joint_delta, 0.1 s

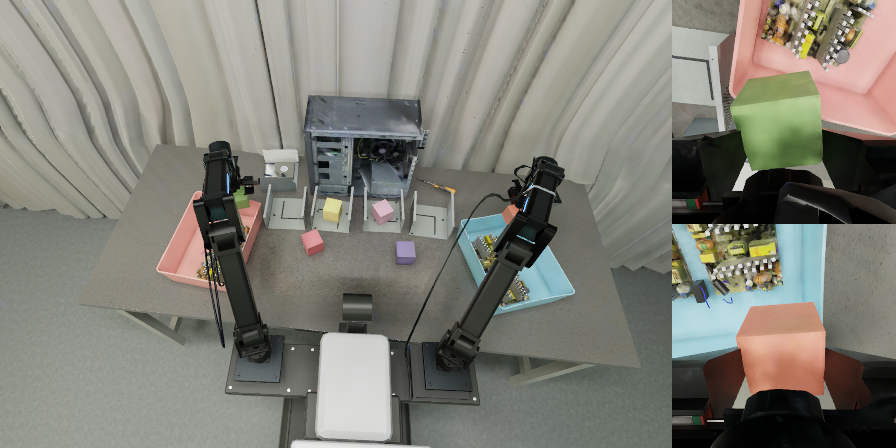R joints -29 144 133 -68 7 52, 453 -526 172, 10 -18 -98, 98 16 7, 56. L joints 17 134 112 -51 2 9, 501 400 177, 29 6 -96, -14 99 3, 56. Camera -188 37 1146, 51 2 -86, 4 -100 0

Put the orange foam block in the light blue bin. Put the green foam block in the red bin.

R453588576491488449459 L539516517511439244460
